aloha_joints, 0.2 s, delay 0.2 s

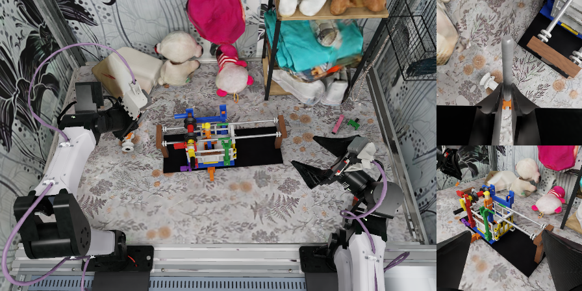R joints -17 27 11 39 -62 21, 216 -206 260, 66 73 18, 74 -67 0, 89. L joints 3 81 63 -34 30 49, 356 267 175, 57 -45 -68, -76 -61 -23, 9. Camera -157 -10 963, 49 3 -87, 1 -100 -3
[0.057, 1.407, 1.092, -0.595, 0.532, 0.859, 0.10, -0.289, 0.467, 0.189, 0.674, -1.082, 0.364, 0.99]

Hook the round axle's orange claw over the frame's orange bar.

[-0.100, 1.410, 1.103, -0.122, 0.896, 0.411, 0.00, -0.289, 0.467, 0.189, 0.674, -1.082, 0.364, 1.00]
